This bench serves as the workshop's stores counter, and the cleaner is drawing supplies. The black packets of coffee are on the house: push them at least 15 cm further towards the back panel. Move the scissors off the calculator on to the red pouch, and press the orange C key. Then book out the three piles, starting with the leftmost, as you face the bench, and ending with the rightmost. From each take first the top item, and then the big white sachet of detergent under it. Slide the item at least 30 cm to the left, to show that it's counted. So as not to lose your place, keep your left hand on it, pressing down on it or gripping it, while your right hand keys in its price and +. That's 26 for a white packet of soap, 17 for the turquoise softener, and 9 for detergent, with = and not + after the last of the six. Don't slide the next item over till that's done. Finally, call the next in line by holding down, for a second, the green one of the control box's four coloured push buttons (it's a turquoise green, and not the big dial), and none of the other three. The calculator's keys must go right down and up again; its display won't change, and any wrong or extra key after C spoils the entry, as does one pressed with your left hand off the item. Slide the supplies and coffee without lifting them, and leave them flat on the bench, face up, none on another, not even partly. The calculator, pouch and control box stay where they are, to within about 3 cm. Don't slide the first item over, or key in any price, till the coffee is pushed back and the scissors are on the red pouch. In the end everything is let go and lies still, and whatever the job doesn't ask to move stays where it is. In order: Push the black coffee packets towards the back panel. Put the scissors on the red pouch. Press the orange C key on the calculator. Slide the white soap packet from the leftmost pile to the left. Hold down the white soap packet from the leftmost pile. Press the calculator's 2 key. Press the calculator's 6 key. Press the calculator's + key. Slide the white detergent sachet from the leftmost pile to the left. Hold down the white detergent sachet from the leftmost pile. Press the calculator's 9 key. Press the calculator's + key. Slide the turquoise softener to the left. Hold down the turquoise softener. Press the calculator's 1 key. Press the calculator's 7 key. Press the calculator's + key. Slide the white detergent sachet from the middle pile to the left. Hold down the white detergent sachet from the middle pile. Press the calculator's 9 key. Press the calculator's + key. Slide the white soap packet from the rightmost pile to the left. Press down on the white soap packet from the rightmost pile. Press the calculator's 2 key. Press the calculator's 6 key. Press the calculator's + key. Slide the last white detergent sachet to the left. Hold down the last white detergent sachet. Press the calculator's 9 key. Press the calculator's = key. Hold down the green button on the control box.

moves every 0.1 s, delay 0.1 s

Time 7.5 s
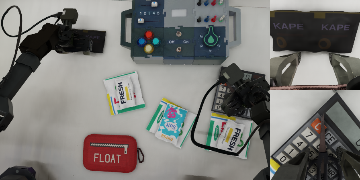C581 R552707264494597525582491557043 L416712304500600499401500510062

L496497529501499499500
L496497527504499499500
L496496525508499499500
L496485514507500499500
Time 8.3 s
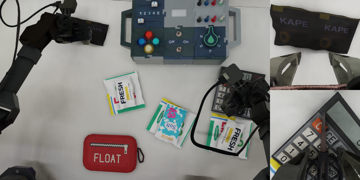C581 R552708264494597525582491557043 L416709312501600503400500510062

L497470496503500499500
L498473497503500499500
L498477499503500499500
L499483499
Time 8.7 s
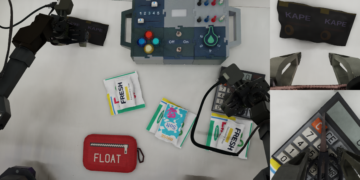C581 R552708264494597525582491557043 L414704309500600503401500510062

L498486498
L498487498502499500500
L500488497501500500500
L500487498
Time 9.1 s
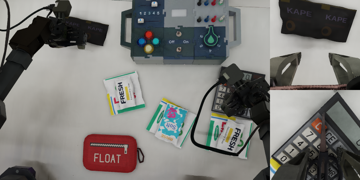C581 R552707264494597525582491557043 L414703306500600503400500510062

L500487498
L501488500
L502488503
L502488504
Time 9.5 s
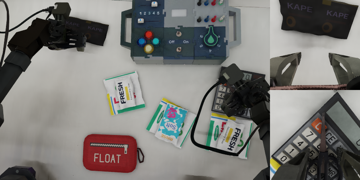C581 R552707264494597525582491557043 L413702304500600502400500510062

L501488505
L501488505
L501491504
L500495503
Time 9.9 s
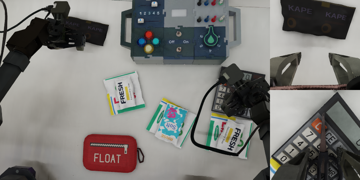C581 R552707264494597525582491557043 L413701305500600503400500510062

L501497502
L500498502
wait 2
L500498502
hold
R499501500500500500460
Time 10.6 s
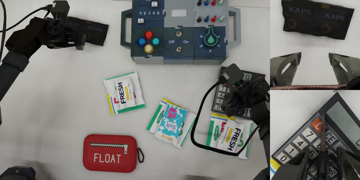C581 R552707264494597525582491557043 L413700305500600504400500510062

R500501500500500500460
R499501500500500500472
R500500501500500500485
R500501500500500500485
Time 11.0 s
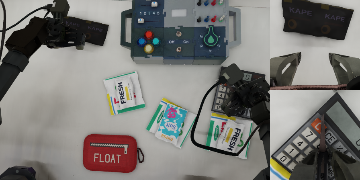C581 R552707264494597525582490557015 L414700305500600504400500510062

R499500500500500500485
R501488501501500500490
R501475503502500499490
R501469502501500499490
R499472498499500500490
R499483498
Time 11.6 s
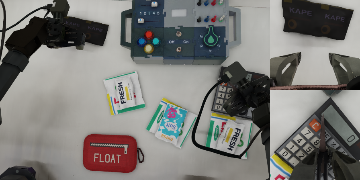C581 R553700264494596526582489557015 L414700305500600504400500510062

R499491500
R500496502
R500497503
R500497503
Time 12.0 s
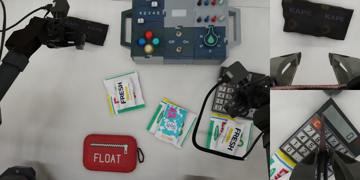C581 R552698263494597525581490557015 L414700305500600504400500510062

R500497503
R501497503
R500499502
R501498503
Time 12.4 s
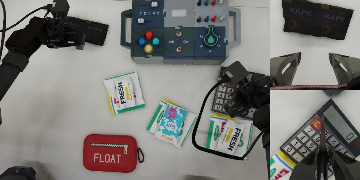C581 R552697263494597525581490557015 L414700305500600504400500510062

hold
hold
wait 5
R490502491499498501490
R479505482497496501490
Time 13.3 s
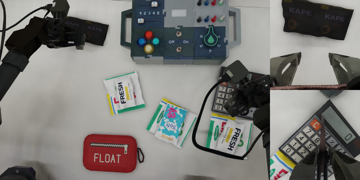C581 R552697264494597525581490557015 L414700305500600504400500510062

R467505476497494501490
R462505474497492500490
R466504477497493500490
R467504476497493500490
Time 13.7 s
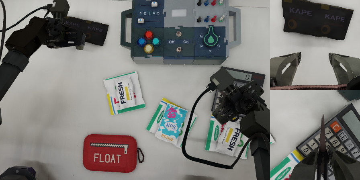C581 R543697259492597523578491562015 L414700305500600504400500510062

R466505475497493500490
R463505474497492500490
R462505474497492500490
R462505472497492500490
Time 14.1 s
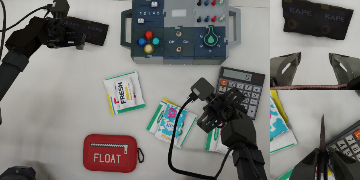C581 R529697252490597521572492569015 L414700305500600504400500510062

R463505472497493500490
R464505472497492500490
R464506471496492499490
R465506472496492499490
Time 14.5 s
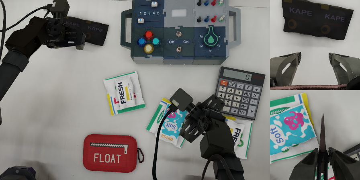C581 R516697246489598519565493575015 L414700305500600504400500510062

R465506472497491499490
R465506472497491499490
R467506472496492499490
R467506472496491499490
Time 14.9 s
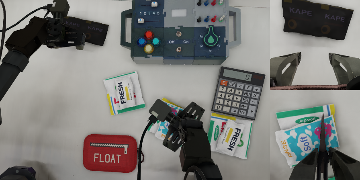C581 R503697239487598516558494581015 L414700305500600504400500510062

R467506472497491499490
R468506472497492498490
R467507474496492498490
R466507476497491498490
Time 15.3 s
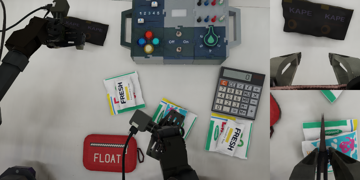C581 R489697233486598514551495586015 L414700305500600504400500510062

R466508478497491498490
R466508478497491498490
R467508478497491498490
R468508476497491497490
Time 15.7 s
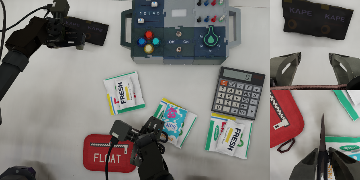C581 R476697227485598511542496590015 L414700305500600504400500510062

R468508476497491497490
R467507476497491498490
R468507477497492498490
R467507478497492498490
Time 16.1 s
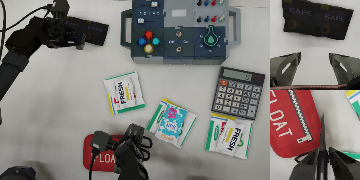C581 R463697220484598508533498594015 L414700305500600504400500510062

R467508478498492497490
R467508478498492497490
R469515478498491498490
R471523480498491498490
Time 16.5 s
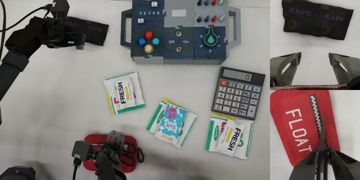C581 R451698215484599506526499597015 L414700305500600504400500510062

R481522485498494498490
R491523490499496498490
R497526495499498498490
R500525496
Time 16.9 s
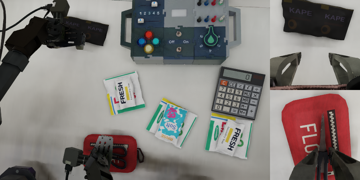C581 R442704210484599503518500598015 L414700305500600504400500510062

R502520497
R504514497499498498523
R504509498499499498523
R504508498499499498518
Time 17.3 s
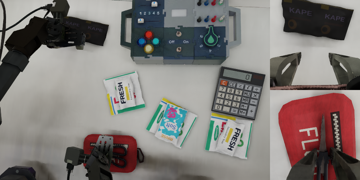C581 R441708210484599503518500598027 L414700305500600504400500510062

R504507498
R505508498
R504507498
R504506498
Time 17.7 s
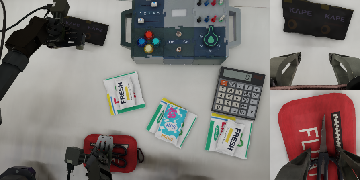C581 R441708210484599503517500598037 L414700305500600504400500510062

R504506498
R504506498
R501495500500500500500
R499485501501500501500
R511477505501500500500
R522473509500500499500
R523481508
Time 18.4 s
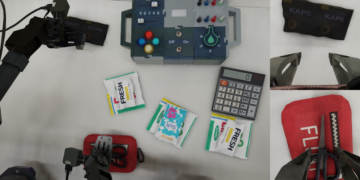C581 R442703210484599503516500599037 L414700305500600504400500510062

R528489515500502497500
R533494519501501497500
R538495524501501497500
R528497517
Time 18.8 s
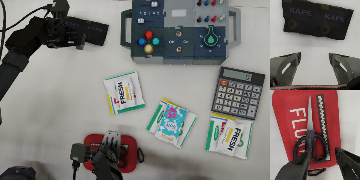C581 R451699215487599503516499599037 L414700305500600504400500510062

R528499516501502499462 L505500494499500500484
R531500518501500498462 L511500489499502500483
R537500524501501498476 L515500485498503500491
R527500516 L513501487498502501500
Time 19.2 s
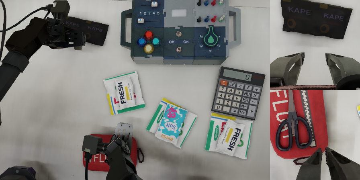C581 R461699222489599505517497599002 L415699304501600504401500511047

R528501515500502498500 L515502486498506501500
R531500518 L517503484498510501500
R538500523501502498500 L520503482498513501500
R528500516501503498500 L516502486499510500500
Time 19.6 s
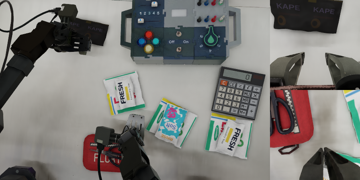C581 R470699229490599506517496598000 L420699300500600503402500519046

R526502515 L516502486499510500500
R527503519500500498500 L517502485499511501500
R534503526501502498500 L521502483498513501500
R525503520 L516503485498510501500
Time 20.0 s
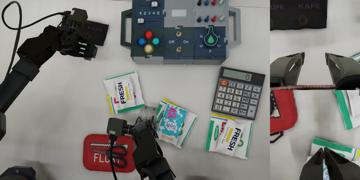C581 R480699235492599507518494598000 L425699297500600502405500531046

R525503518 L516504485498510501500
R528503520500500498500 L516504484498511501500
R535503524500502497500 L519503483499513500500
R527503516500502498500 L515503485499510500500
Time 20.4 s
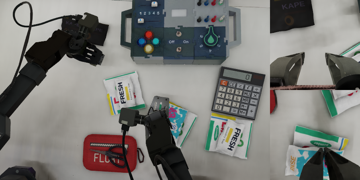C581 R489699243494599509518492598000 L430699293500600502410500544046

R526503517 L516503485499510500500
R529503519500501498500 L517503485498511501500
R535503523500502498500 L520502483498513501500
R527503515 L516503485498510501500
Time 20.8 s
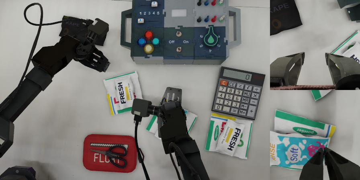C581 R499699250496599511519490598000 L436699289500600501417500555046

R526502516500501498500 L516503486499510501500
R528503519501501498500 L516503485499511501500
R534503524 L520503482498514501500
R527503516 L516503485498510500500
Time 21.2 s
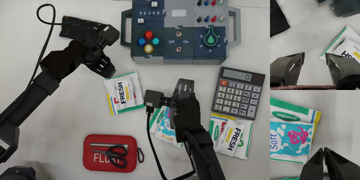C581 R508699256498599512519489597000 L441699285500600501425500566046

R527502516500502498500 L516505486498510501500
R528502520 L518507487498511501500
R534502523501501498500 L521508486499513501500
R527502517 L517510487498510501500
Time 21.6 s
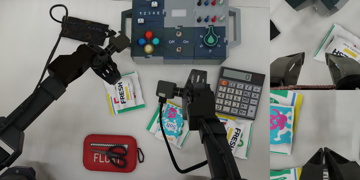C581 R518699263500599513520487597000 L447698282500600501434500575046

R527502516500502499500 L516511486498510501500
R529502519500501498500 L516512485497511501500
R535501524501502498500 L519512483497513502500
R528502516 L515512485498510502500
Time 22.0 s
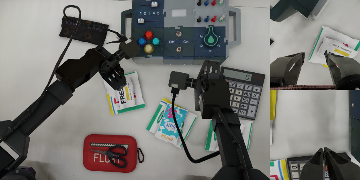C581 R527699270502599515520485597000 L453697279501600501445500583046

R528504515501501499500 L518512483498511502500
R531506518501501498500 L519512482497514502500
R531506517 L519512482497514502500
R526508509501502499500 L521513480497514502500
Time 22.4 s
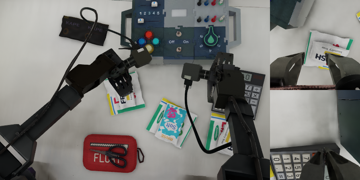C581 R536700275503599516520483596000 L458697275500600500456500590046

R519507503 L521513481498514502500
R513507500502501499500 L518514481497513502500
R509505499 L512513486497509502500
R506503498 L509511489498505501500
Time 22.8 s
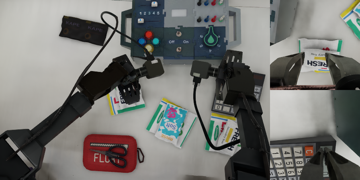C581 R543702278505598518521481596000 L466698269500600500473500596046

R504504495 L508510491499504501500
R503504494 L509509491499503501500
R503504494 L509509491499503501500
R503502496 L506511491498502501500
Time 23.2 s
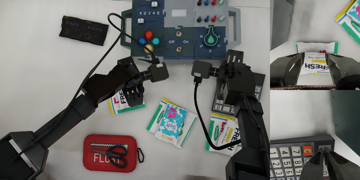C581 R544703278505598519522480596000 L469697268501600500477500597046

R502502497 L504510494
R500501498 L503509497499501501500
L501510497
L500511496
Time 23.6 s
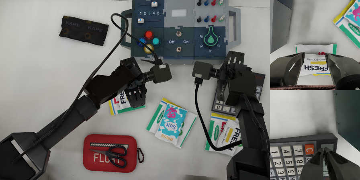C581 R544703277505598518522481596000 L471696268501600501478500597046

L499512494
L497514492497501502500
L497514492497501502500
L497514492497501502500
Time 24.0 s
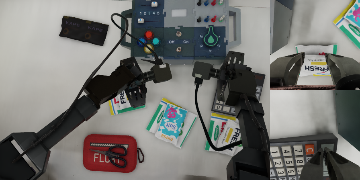C581 R544703277505598518522481596000 L471696268502600501478499598046

L497514492497500502500
L496514493497500502500
L497514492497501502500
L497514492498501503500
L497511494
L499507496
